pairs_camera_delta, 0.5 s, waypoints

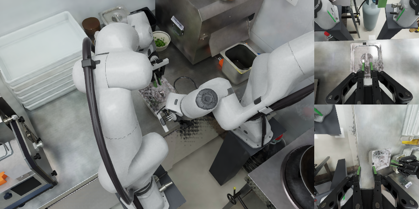R 74 45 1184, -24 18 95, -50 -87 4, 42. L 1 -101 1324, 27 82 50, -83 46 -31, 20. Camera 1233, 0 -53 -85

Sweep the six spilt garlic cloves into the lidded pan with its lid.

R: position x=+0 y=+0 z=+0 rotation rx=+0.1 ry=+0.1 rz=-0.5 grip=-1 | L: position x=+2 y=-3 z=-5 rotation rx=-1.6 ry=+1.9 rz=-1.3 grip=+2
